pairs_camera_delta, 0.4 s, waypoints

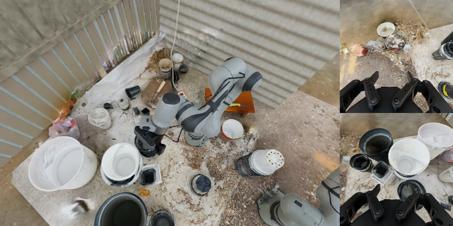R -109 186 837, -35 70 63, -68 -65 34, 88. L 414 708 565, -36 70 62, -66 -66 36, 88. Camera 1224, 0 -46 -89

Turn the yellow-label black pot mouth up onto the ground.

R: position x=+19 y=+13 z=-4 rotation rx=+0.9 ry=+0.1 rz=-3.5 grip=-43 | L: position x=-19 y=-19 z=+25 grip=-42
